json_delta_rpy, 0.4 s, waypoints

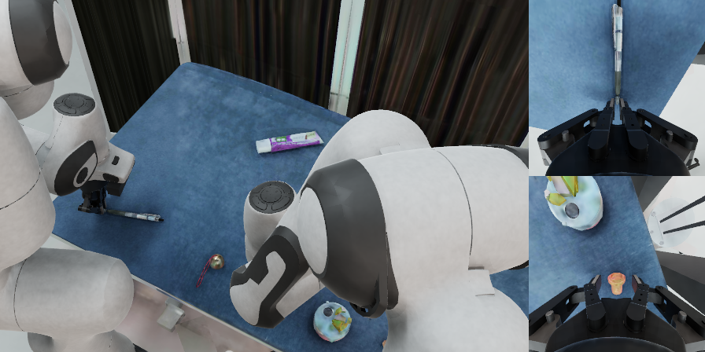R 277 38 23, 0 -1 -100, -92 40 0, 55. L 286 475 23, -4 12 -99, -96 -29 0, 9. Camera -125 -158 986, 54 28 -79, 46 -89 0

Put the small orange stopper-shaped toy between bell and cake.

{"right": {"position": {"x": 0.5, "y": 6.6, "z": 55.6}, "rotation": {"roll": 1.7, "pitch": 0.0, "yaw": 2.3}}, "left": {"position": {"x": -0.1, "y": 1.8, "z": -0.4}, "rotation": {"roll": -2.4, "pitch": -0.7, "yaw": 0.1}, "grip": 0.00}}
